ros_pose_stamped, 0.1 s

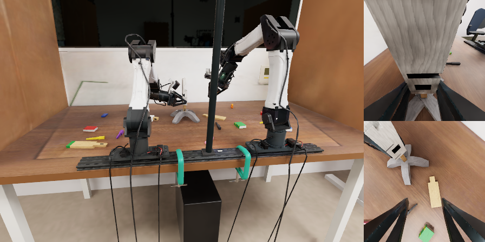R 385 -111 145, 35 36 -87, 72 -70 0, 63. L 422 41 106, 3 -97 -24, -100 -2 -2, 44. Camera -597 174 378, 93 -11 -36, -12 -99 0
right_pose: {position: {x: 0.3846, y: -0.1113, z: 0.1455}, orientation: {x: -0.890, y: -0.375, z: -0.239, w: 0.101}}
right_gripper: {position: 0.0627}
left_pose: {position: {x: 0.4215, y: 0.0406, z: 0.1065}, orientation: {x: 0.559, y: -0.557, z: 0.446, w: 0.423}}
left_gripper: {position: 0.0438}

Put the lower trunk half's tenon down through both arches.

right_pose: {position: {x: 0.3844, y: -0.1112, z: 0.1454}, orientation: {x: -0.890, y: -0.376, z: -0.238, w: 0.101}}
right_gripper: {position: 0.0625}
left_pose: {position: {x: 0.4214, y: 0.0404, z: 0.0974}, orientation: {x: 0.564, y: -0.554, z: 0.444, w: 0.421}}
left_gripper: {position: 0.0318}
